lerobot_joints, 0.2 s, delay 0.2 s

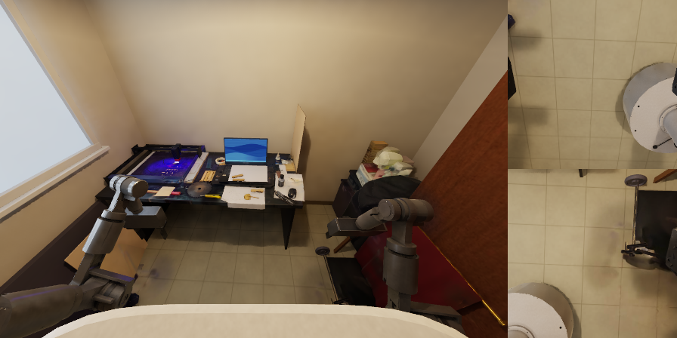R joints 126 -82 -86 -109 8 125 -1, 468 -366 181, 35 0 -94, -1 -100 0, 94. L joints -116 -83 104 -104 -16 127 -19, 488 458 147, 0 0 -100, 0 -100 0, 94. Torso joints 304. Base. Camera 57 0 828, 81 0 -58, 0 -100 0
{"right_j1.pos": 126.4, "right_j2.pos": -81.7, "right_j3.pos": -85.6, "right_j4.pos": -108.8, "right_j5.pos": 8.3, "right_j6.pos": 125.1, "right_j7.pos": -1.4, "right_grip.pos": 100, "left_j1.pos": -116.5, "left_j2.pos": -82.7, "left_j3.pos": 103.5, "left_j4.pos": -103.9, "left_j5.pos": -15.9, "left_j6.pos": 127.2, "left_j7.pos": -18.8, "left_grip.pos": 100, "t1.pos": 303.9, "forward.pos": 0.0, "left.pos": 0.0, "turn_left.pos": 0.0}

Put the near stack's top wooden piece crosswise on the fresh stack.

{"right_j1.pos": 126.4, "right_j2.pos": -81.6, "right_j3.pos": -85.6, "right_j4.pos": -108.8, "right_j5.pos": 8.3, "right_j6.pos": 125.1, "right_j7.pos": -1.4, "right_grip.pos": 100, "left_j1.pos": -116.5, "left_j2.pos": -82.7, "left_j3.pos": 103.6, "left_j4.pos": -103.9, "left_j5.pos": -15.9, "left_j6.pos": 127.1, "left_j7.pos": -18.8, "left_grip.pos": 100, "t1.pos": 303.9, "forward.pos": 19.9, "left.pos": -3.4, "turn_left.pos": 0.0}
